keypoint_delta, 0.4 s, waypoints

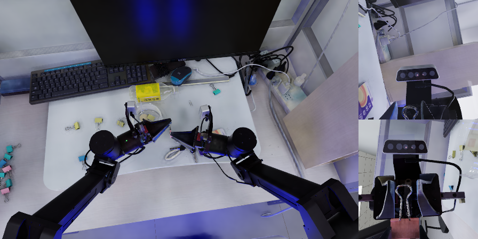R -15 616 220, -98 -4 20, -1 99 15, 24. L -34 609 258, 88 -4 47, 3 -99 -15, 23. Camera 814, 0 92 40, 100 0 0

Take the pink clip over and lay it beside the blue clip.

R500500499499507502499494500 L500500500499521503501478497
